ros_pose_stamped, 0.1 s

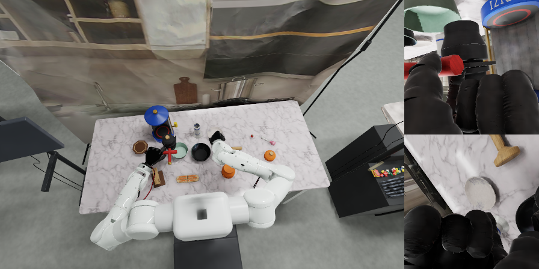R 459 -138 154, -1 -18 -98, -99 -11 3, 62, tips -21 -119 207, -22 -188 196, -12 -132 120, 20 -127 119, 24 -145 107. L 443 203 143, 27 -71 -65, 91 -2 41, 21, tips -10 141 207, -5 165 191, -15 134 118, 3 130 109, 11 131 104. Camera -125 -11 1367, 48 -2 -88, -9 -100 -3
right_pose: {position: {x: 0.4590, y: -0.1385, z: 0.1543}, orientation: {x: 0.743, y: -0.663, z: 0.055, w: 0.072}}
right_gripper: {position: 0.0615}
right_thumb: {thumb_x: -0.0211, thumb_y: -0.1194, thumb_z: 0.2073}
right_index: {index_x: -0.0217, index_y: -0.1883, index_z: 0.1961}
right_middle: {middle_x: -0.0117, middle_y: -0.1321, middle_z: 0.1201}
right_ring: {ring_x: 0.0200, ring_y: -0.1270, ring_z: 0.1192}
right_little: {little_x: 0.0241, little_y: -0.1447, little_z: 0.1072}
left_pose: {position: {x: 0.4429, y: 0.2034, z: 0.1430}, orientation: {x: 0.704, y: 0.574, z: -0.130, w: 0.398}}
left_gripper: {position: 0.0206}
left_thumb: {thumb_x: -0.0102, thumb_y: 0.1412, thumb_z: 0.2074}
left_index: {index_x: -0.0047, index_y: 0.1648, index_z: 0.1915}
left_middle: {middle_x: -0.0148, middle_y: 0.1341, middle_z: 0.1177}
left_ring: {ring_x: 0.0033, ring_y: 0.1301, ring_z: 0.1095}
left_little: {little_x: 0.0110, little_y: 0.1313, little_z: 0.1042}

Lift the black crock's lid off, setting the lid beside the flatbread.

right_pose: {position: {x: 0.4513, y: -0.1040, z: 0.2013}, orientation: {x: 0.773, y: -0.635, z: -0.009, w: -0.005}}
right_gripper: {position: 0.0565}
right_thumb: {thumb_x: -0.0182, thumb_y: -0.1219, thumb_z: 0.2070}
right_index: {index_x: -0.0195, index_y: -0.1854, index_z: 0.1955}
left_pose: {position: {x: 0.4165, y: 0.1653, z: 0.1457}, orientation: {x: 0.739, y: 0.527, z: -0.160, w: 0.388}}
left_gripper: {position: 0.0000}
left_thumb: {thumb_x: -0.0102, thumb_y: 0.1413, thumb_z: 0.2074}
left_index: {index_x: -0.0049, index_y: 0.1652, index_z: 0.1918}
